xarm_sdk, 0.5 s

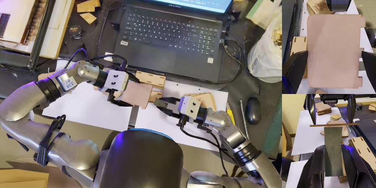R 192 -23 114, 11 96 -27, 99 -12 -3, 21. L 207 66 102, -9 -85 -52, -100 9 3, 71. Camera 103 27 761, 16 3 -99, 21 -98 1
right.set_servo_cartesian([191.8, -22.9, 113.7, -174.7, -74.0, 78.0])
right.set_gripper_position(223)
left.set_servo_cartesian([206.7, 66.3, 102.0, 176.9, -58.9, -92.5])
left.set_gripper_position(739)

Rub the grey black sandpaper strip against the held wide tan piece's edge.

right.set_servo_cartesian([196.1, -20.7, 120.5, -175.2, -79.2, 79.0])
right.set_gripper_position(74)
left.set_servo_cartesian([205.8, 62.3, 102.9, 177.0, -60.1, -92.7])
left.set_gripper_position(583)
